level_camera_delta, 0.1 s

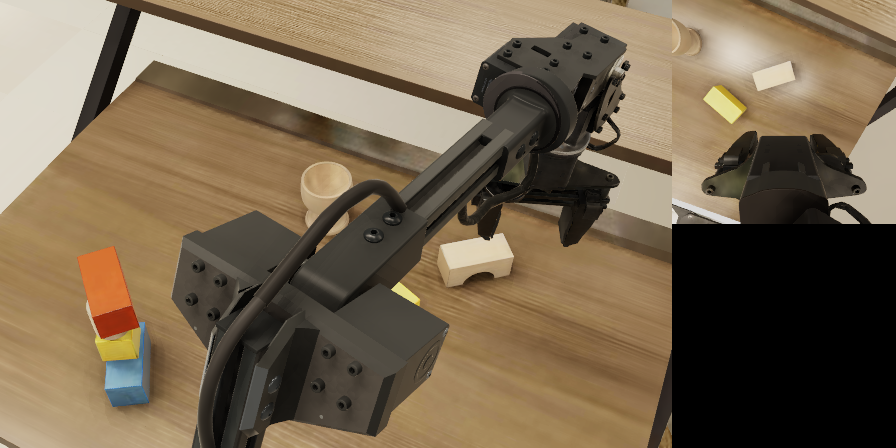R 145 464 393, -4 100 5, 100 4 -6, 51. Camera 604, 0 76 65, 100 0 0

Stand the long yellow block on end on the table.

R461494504523474504500
